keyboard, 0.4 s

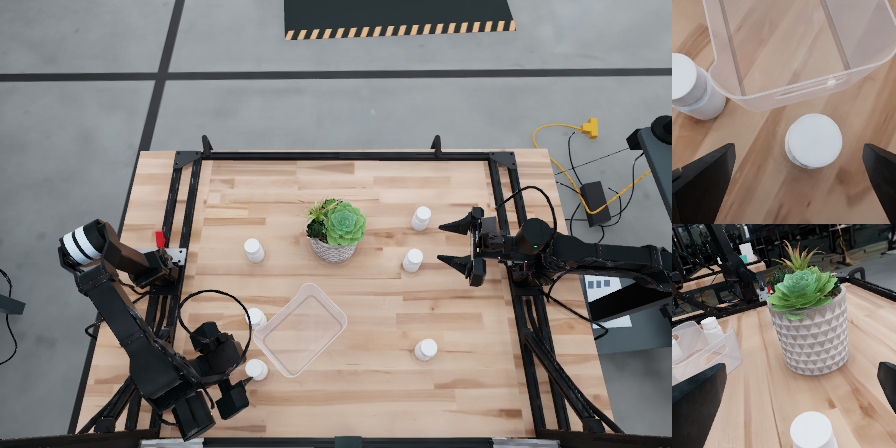R 247 895 360, -98 14 15, 18 22 96, 80. L -202 950 101, 47 85 24, 48 -2 -88, 69. Camera 1060, 0 91 41, 100 0 0

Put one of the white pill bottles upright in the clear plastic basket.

L> f5 s13 q1 j3 x1
